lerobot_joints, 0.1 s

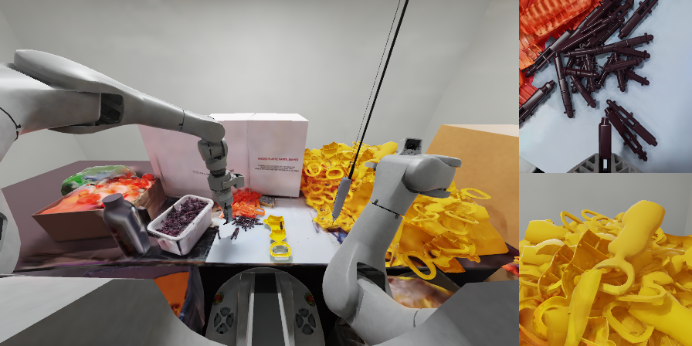R joints -64 16 17 -141 -76 -75 53, 318 -491 308, 83 -45 -34, -48 -88 0, 119. L joints -28 34 125 -92 -100 64 -8, 250 163 81, 3 -5 -100, -79 -61 1, 4. Base. Camera -241 24 573, 89 0 -46, 1 -100 0
{"right_j1.pos": -64.1, "right_j2.pos": 16.5, "right_j3.pos": 17.4, "right_j4.pos": -141.1, "right_j5.pos": -76.1, "right_j6.pos": -75.4, "right_j7.pos": 52.9, "right_grip.pos": 99, "left_j1.pos": -27.5, "left_j2.pos": 34.0, "left_j3.pos": 125.4, "left_j4.pos": -92.1, "left_j5.pos": -99.9, "left_j6.pos": 64.2, "left_j7.pos": -8.4, "left_grip.pos": 4, "forward.pos": 0.0, "left.pos": 0.0, "turn_left.pos": 0.0}

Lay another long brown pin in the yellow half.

{"right_j1.pos": -64.1, "right_j2.pos": 16.5, "right_j3.pos": 17.4, "right_j4.pos": -141.1, "right_j5.pos": -76.1, "right_j6.pos": -75.4, "right_j7.pos": 52.9, "right_grip.pos": 99, "left_j1.pos": -25.0, "left_j2.pos": 30.3, "left_j3.pos": 123.4, "left_j4.pos": -84.9, "left_j5.pos": -112.5, "left_j6.pos": 65.9, "left_j7.pos": -0.3, "left_grip.pos": 2, "forward.pos": -0.1, "left.pos": 0.2, "turn_left.pos": 0.0}
